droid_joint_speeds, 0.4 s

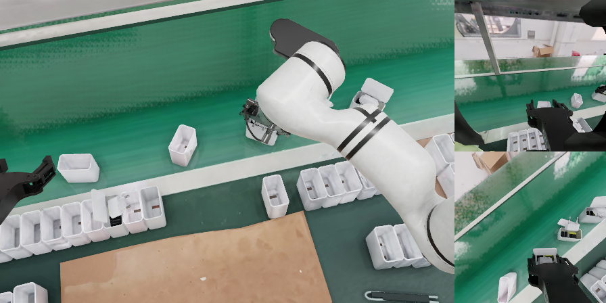R joints 87 82 -127 -36 -109 -78 250, 573 -173 65, 42 -5 -91, -57 -79 -22, 58. L joints -48 -102 63 112 153 102 -190, 524 213 161, 81 -15 -57, -17 -99 2, 62. Camera 185 -12 706, 47 -11 -87, -23 -97 0

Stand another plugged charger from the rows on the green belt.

[-0.02, 0.05, -0.01, 0.05, -0.02, 0.06, -0.02, 0.71, 0.00, 0.00, 0.00, 0.00, 0.00, 0.00, 0.00, 0.00]
